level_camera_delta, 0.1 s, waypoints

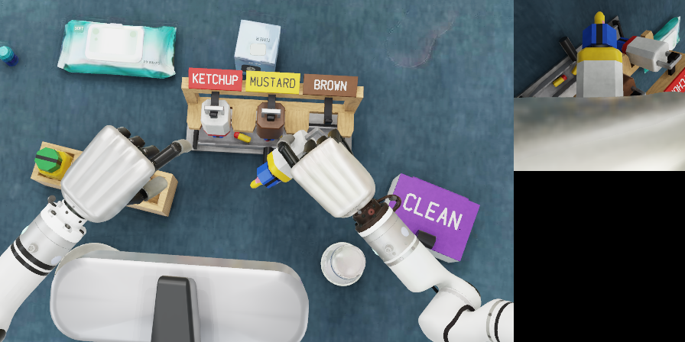R 71 934 206, -43 79 43, -69 -60 41, 43, tips -19 91 125, -34 132 145, -32 81 87, -42 81 67, -56 83 55. L -113 814 158, 64 73 23, 54 -64 55, 58, tips -2 86 130, 12 140 147, 18 80 84, 35 78 77, 50 82 63. Camera 1124, 0 98 18, 100 0 0

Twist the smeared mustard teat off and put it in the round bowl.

R499497501483504521457t500500500i500500500 L535486500503510500497t500499501i500501500
